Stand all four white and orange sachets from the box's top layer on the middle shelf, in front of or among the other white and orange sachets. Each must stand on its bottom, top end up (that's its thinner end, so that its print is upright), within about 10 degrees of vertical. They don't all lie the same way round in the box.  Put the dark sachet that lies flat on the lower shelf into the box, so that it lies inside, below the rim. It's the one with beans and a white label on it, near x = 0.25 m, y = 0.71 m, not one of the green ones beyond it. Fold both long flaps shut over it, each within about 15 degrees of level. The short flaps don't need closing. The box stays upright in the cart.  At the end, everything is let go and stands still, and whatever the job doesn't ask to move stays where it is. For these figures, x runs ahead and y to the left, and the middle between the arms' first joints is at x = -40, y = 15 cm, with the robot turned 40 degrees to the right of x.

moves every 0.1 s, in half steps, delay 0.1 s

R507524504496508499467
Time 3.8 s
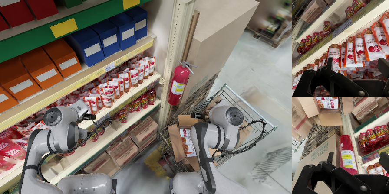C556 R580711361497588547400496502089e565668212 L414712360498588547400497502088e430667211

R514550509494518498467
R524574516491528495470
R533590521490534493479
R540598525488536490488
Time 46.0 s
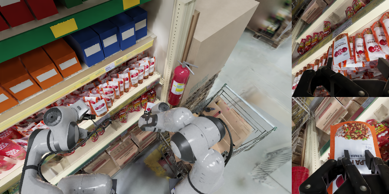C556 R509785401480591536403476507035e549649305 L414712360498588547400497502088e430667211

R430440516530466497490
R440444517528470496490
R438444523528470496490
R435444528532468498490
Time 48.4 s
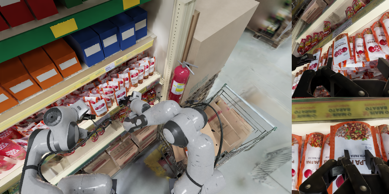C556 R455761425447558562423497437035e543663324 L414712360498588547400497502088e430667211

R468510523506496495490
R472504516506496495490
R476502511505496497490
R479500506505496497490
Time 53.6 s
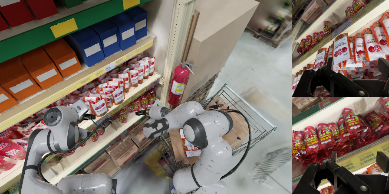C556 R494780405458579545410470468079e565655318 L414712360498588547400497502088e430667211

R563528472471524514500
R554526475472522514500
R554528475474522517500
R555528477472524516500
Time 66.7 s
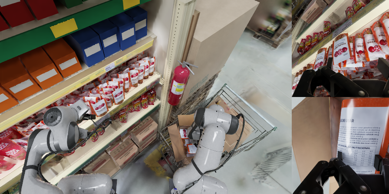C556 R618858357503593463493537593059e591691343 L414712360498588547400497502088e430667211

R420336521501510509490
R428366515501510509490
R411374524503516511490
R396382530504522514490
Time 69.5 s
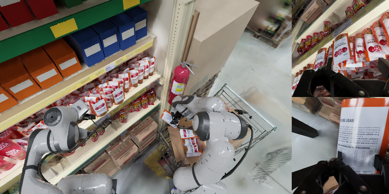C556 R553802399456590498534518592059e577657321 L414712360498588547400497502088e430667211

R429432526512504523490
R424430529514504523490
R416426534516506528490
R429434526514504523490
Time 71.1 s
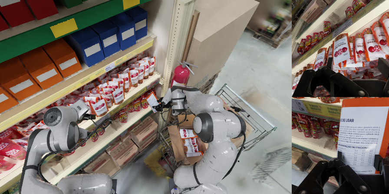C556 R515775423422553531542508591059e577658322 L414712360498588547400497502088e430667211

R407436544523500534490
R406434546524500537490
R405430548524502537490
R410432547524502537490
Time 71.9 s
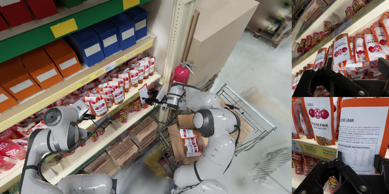C556 R495763436412522542544503590059e580666330 L414712360498588547400497502088e430667211

R398446550520502529490
R392452550519502527490
R406458538514500521490
R405470535510500516490
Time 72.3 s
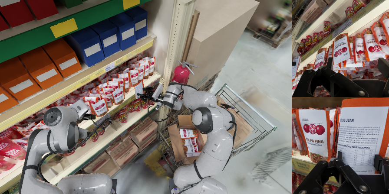C556 R484758443411506545545501589059e579674337 L414712360498588547400497502088e430667211

R410478535509500511490
R412480533508500509490
R422484528505500506490
R432492523
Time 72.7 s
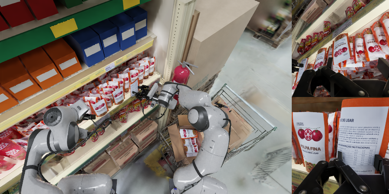C556 R475759448411502545545501589059e577680342 L414712360498588547400497502088e430667211

R442496518
R450498514
R457496510
R463494505
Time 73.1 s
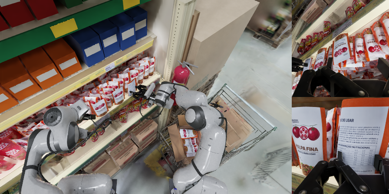C556 R472761450411502545545501589059e575684344 L414712360498588547400497502088e430667211

R466494502
R468494501
R467500498
R468506496
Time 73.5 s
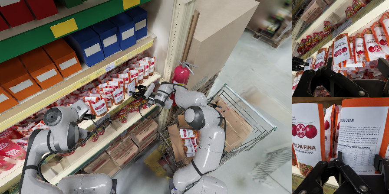C556 R471763451411501546546501589059e574686345 L414712360498588547400497502088e430667211

R468506494
R469504492
R469504492
R471504491
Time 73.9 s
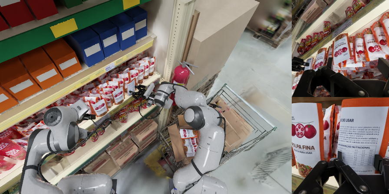C556 R471763451411501546546501589059e574686345 L414712360498588547400497502088e430667211

R471504491
R471504491
R471504491
R476504490
R486504491
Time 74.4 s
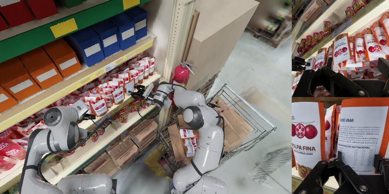C556 R468763451411500546546500589059e573686346 L414712360498588547400497502088e430667211

R495504494
R503504497
R507504498
R507504498
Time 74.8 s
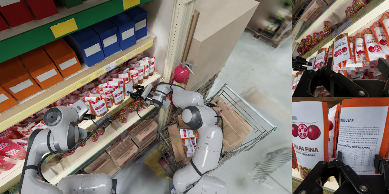C556 R466763450411500545545500589059e571687346 L414712360498588547400497502088e430667211

R507504498500500500521
R507504498500500500521
R507504498500500500521
R504500499500500500515
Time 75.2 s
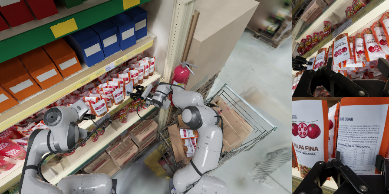C556 R467765450411501545545501589073e571687346 L414712360498588547400497502088e430667211

R500488500502498501506
R499480502
R499478502
R498480499
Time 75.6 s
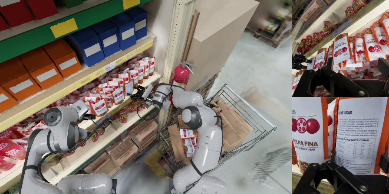C556 R467766450411501545545501589080e571688346 L414712360498588547400497502088e430667211

R499484497
R501490498
R503494497
R503500497
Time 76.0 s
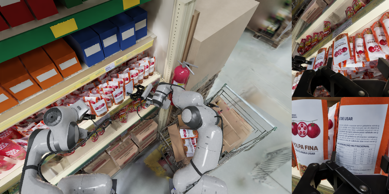C556 R467763451410500545545499590080e572687346 L414712360498588547400497502088e430667211

R526496485
R548490475
R573488462498500499500
R588488452497500497500
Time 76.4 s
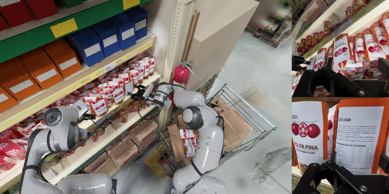C556 R471762449411499545545499589080e574685344 L414712360498588547400497502088e430667211

R593490443497500495500
R588504440498498487500
R582518438498498480500
R580528439499496477500
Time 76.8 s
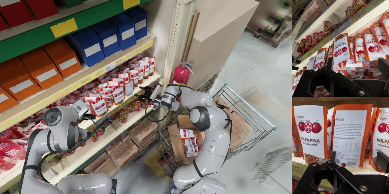C556 R485763444411503545545498589080e580678340 L414712360498588547400497502088e430667211

R557524453500498481500
R557530457500498479500
R559538458500498475500
R569548454501496471500
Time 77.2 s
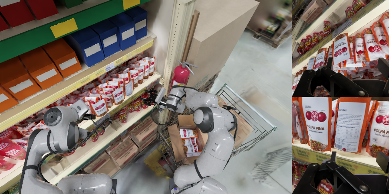C556 R494766439411510544544495590080e583673336 L414712360498588547400497502088e430667211

R557538465501498475500
R561538465502500473500
R566542464503500471500
R574550458501498469500
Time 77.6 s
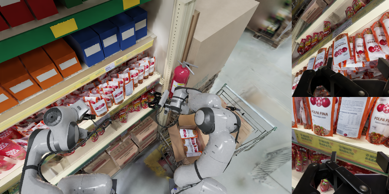C556 R504773433412521543541490590080e584670333 L414712360498588547400497502088e430667211

R557538465501498475500
R561538467502498473500
R566542464503498471500
R573548460501498469500
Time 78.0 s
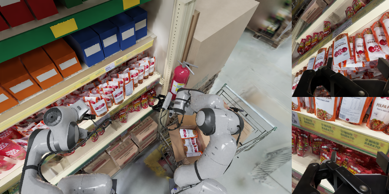C556 R512778429414530542539486591080e584667330 L414712360498588547400497502088e430667211

R558536468501500475500
R561538467501500475500
R565542466503498471500
R575548463503498470500
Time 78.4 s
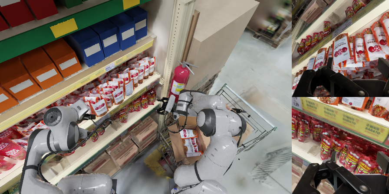C556 R522785424419541541536481591080e584665328 L414712360498588547400497502088e430667211

R560536470503498476500
R562536469501498475500e487484488
R567540467503496471500e487484488
R575548463502496467500
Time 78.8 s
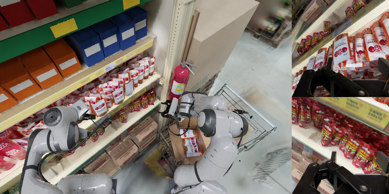C556 R532791420423550541533476591080e584664326 L414712360498588547400497502088e430667211

R555536471502498473500
R555538471502496473500
R560542469503496471500
R571548466501496469500
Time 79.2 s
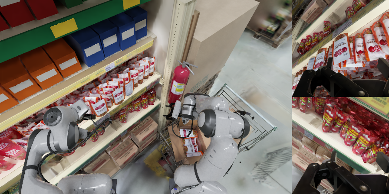C556 R540796417428557540530473591080e585663325 L414712360498588547400497502088e430667211

R555538473501496475500
R557538472502496473500
R561542471503496471500
R571548468501496469500
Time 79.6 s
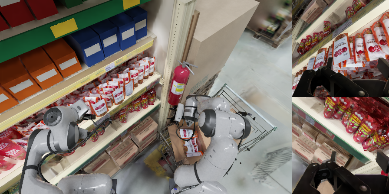C556 R551802413436566540525469592080e585663325 L414712360498588547400497502088e430667211

R555538473501496475500
R558540474500496473500
R565544474501494471500
R574552471501494469500
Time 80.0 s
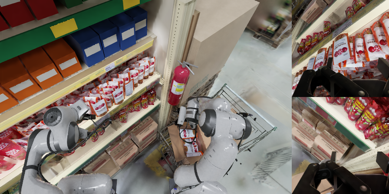C556 R559807409443572540522466592080e586663325 L414712360498588547400497502088e430667211

R556542476501494475500
R558548476500494475500
R562554475500496473500
R574562473499496468500
